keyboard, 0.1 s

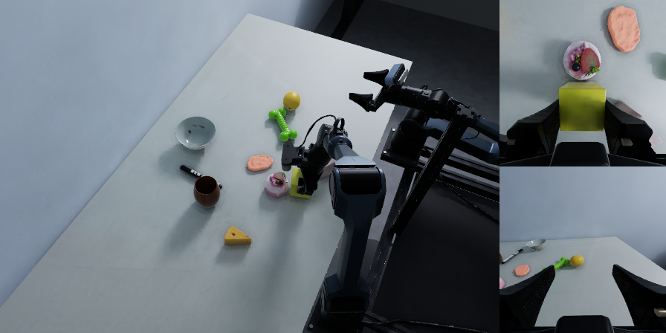R 335 888 949, -83 19 53, 54 -1 84, 100. L 150 1013 686, -24 97 4, 16 0 99, 57. Camera 1064, 0 81 59, 100 0 0

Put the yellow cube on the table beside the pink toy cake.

L> f2 x22
